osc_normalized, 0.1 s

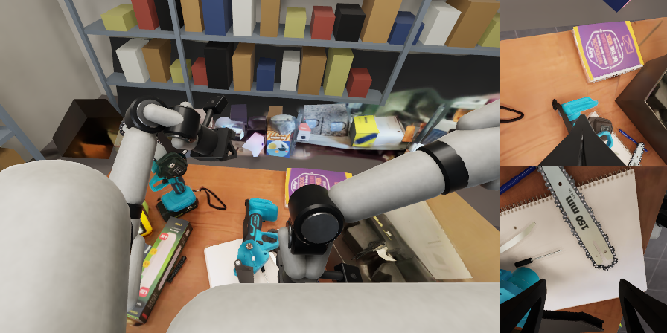R 223 -23 142, 1 1 -100, -100 1 -1, 61. L 509 100 258, 38 -56 -73, -43 -81 40, 0. Base. Camera 62 62 672, 70 0 -72, 0 -100 0

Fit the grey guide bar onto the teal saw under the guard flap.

[-0.041, 0.000, -0.031, -0.008, 0.020, 0.115, -0.39, 0.000, 0.000, 0.000, 0.000, 0.000, 0.000, 1.00, 0.000, 0.000, 0.000]
